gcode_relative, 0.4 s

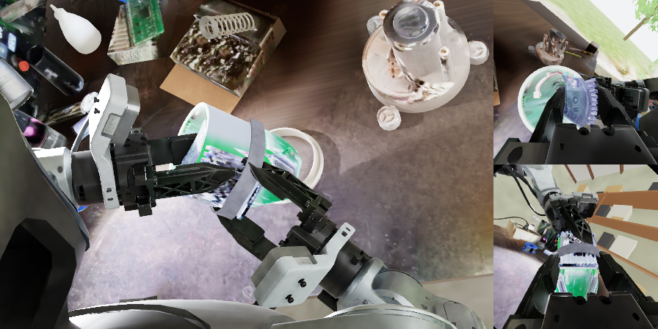R 200 9 133, 62 71 34, 51 -69 51, 51. L 223 22 149, 16 -91 -38, -82 -34 47, 41. Camera -27 -202 705, 38 31 -87, 0 -94 -34

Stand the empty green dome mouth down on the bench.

T1 G91 G1 X-1.0 Y0.5 Z-1.1 A-0.2 B0.2 C0.2 S10.0
T2 G91 G1 X0.3 Y-0.8 Z0.7 A-0.4 B-0.4 C-0.1 S61.6
